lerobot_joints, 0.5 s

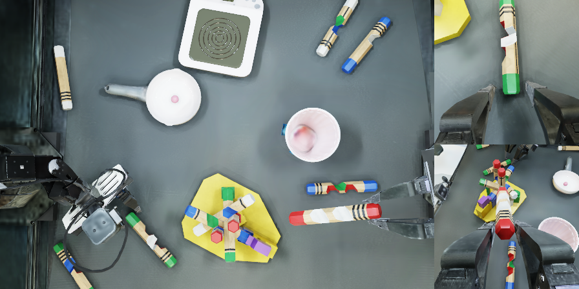R joints 7 -54 54 5 32 -4, -48 -196 259, -15 84 -53, 99 17 0, 22. L joints 5 -8 71 89 -30 -46, -84 225 22, -46 -44 -77, -69 72 1, 35. Camera 7 -5 863, 7 6 -100, 0 -100 -6
{"right_j1.pos": 6.7, "right_j2.pos": -54.5, "right_j3.pos": 53.7, "right_j4.pos": 4.7, "right_j5.pos": 31.7, "right_j6.pos": -4.5, "right_grip.pos": 35, "left_j1.pos": 5.4, "left_j2.pos": -8.2, "left_j3.pos": 71.2, "left_j4.pos": 89.3, "left_j5.pos": -30.4, "left_j6.pos": -45.9, "left_grip.pos": 56}

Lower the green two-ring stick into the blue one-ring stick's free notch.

{"right_j1.pos": 6.7, "right_j2.pos": -54.5, "right_j3.pos": 53.7, "right_j4.pos": 4.7, "right_j5.pos": 31.7, "right_j6.pos": -4.5, "right_grip.pos": 0, "left_j1.pos": 3.9, "left_j2.pos": -5.7, "left_j3.pos": 71.2, "left_j4.pos": 82.8, "left_j5.pos": -29.8, "left_j6.pos": -39.8, "left_grip.pos": 58}
